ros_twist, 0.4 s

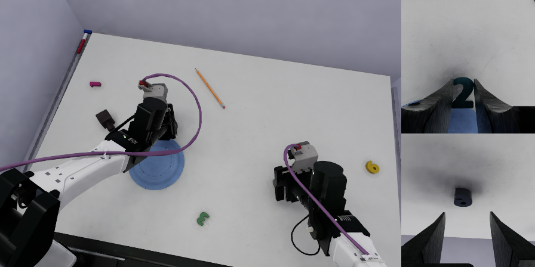R 335 -212 46, 63 29 -72, -41 91 1, 60. L 438 147 47, 74 -12 -66, 7 -96 26, 23. Camera 145 1 779, 36 7 -93, 19 -98 0

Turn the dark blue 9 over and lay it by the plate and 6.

right_twist: {linear: {x: 0.000, y: 0.000, z: -0.022}, angular: {x: 0.00, y: -0.01, z: 0.00}}
right_gripper: {position: 0.060}
left_twist: {linear: {x: -0.004, y: 0.012, z: -0.030}, angular: {x: 0.35, y: -0.18, z: -0.08}}
left_gripper: {position: 0.000}
